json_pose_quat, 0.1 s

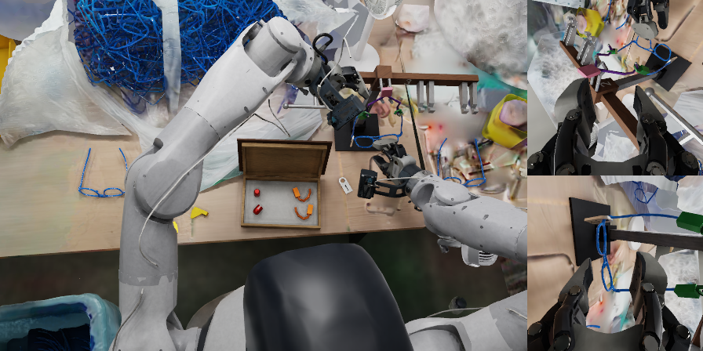R 486 -232 127, 75 43 -50, 54 2 84, 44. L 523 -137 322, -3 -77 -64, -32 61 -72, 44. Camera 45 54 1144, 34 0 -94, 2 -100 0
{"right": {"position": [0.486, -0.232, 0.127], "rotation": [0.195, 0.525, 0.688, 0.462], "gripper": 0.044}, "left": {"position": [0.523, -0.137, 0.322], "rotation": [0.083, 0.142, -0.894, 0.417], "gripper": 0.044}}

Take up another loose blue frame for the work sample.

{"right": {"position": [0.483, -0.233, 0.128], "rotation": [0.193, 0.527, 0.688, 0.461], "gripper": 0.045}, "left": {"gripper": 0.045}}
